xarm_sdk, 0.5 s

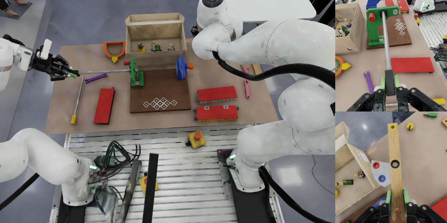R 513 -237 209, 36 -12 -93, -51 -85 -9, 27. L 397 387 176, -2 -77 -64, -100 2 0, 17. Camera -193 -21 939, 43 -2 -90, -7 -100 -1
right.set_servo_cartesian([512.5, -237.0, 209.4, -174.3, -21.4, -33.0])
right.set_gripper_position(274)
left.set_servo_cartesian([396.6, 386.5, 176.3, 179.8, -50.2, -91.1])
left.set_gripper_position(173)

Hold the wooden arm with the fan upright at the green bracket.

right.set_servo_cartesian([520.9, -185.1, 296.7, -168.8, -3.7, -43.7])
right.set_gripper_position(2)
left.set_servo_cartesian([396.7, 386.4, 176.3, 179.8, -50.2, -91.0])
left.set_gripper_position(2)
